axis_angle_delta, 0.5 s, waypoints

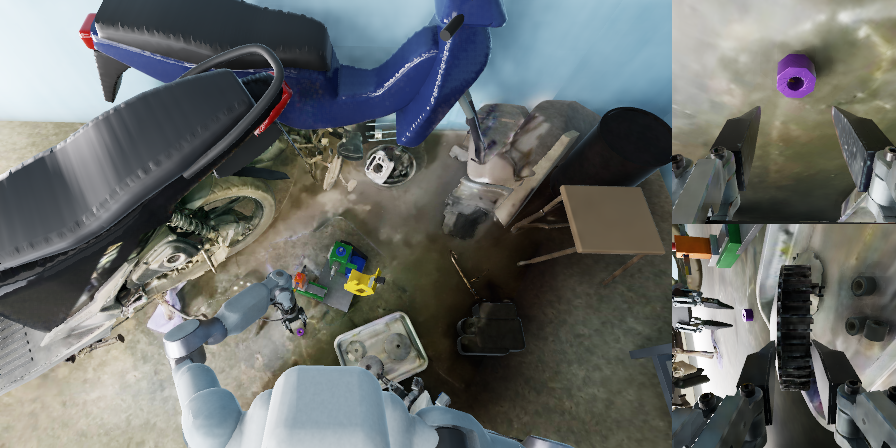R 165 -176 94, 59 66 -47, -24 -42 -88, 24. L 331 132 53, -33 -18 -93, 48 -88 0, 46. Camera 58 -6 1557, 44 0 -90, 2 -100 1

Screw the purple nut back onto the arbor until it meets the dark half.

right position: 0.0 -0.1 0.0; rotation: -0.70 -0.71 0.06 0.1; gripper: 0.4
left position: -0.1 -0.1 -3.7; rotation: 0.05 0.04 -1.00 4.2; gripper: 4.8
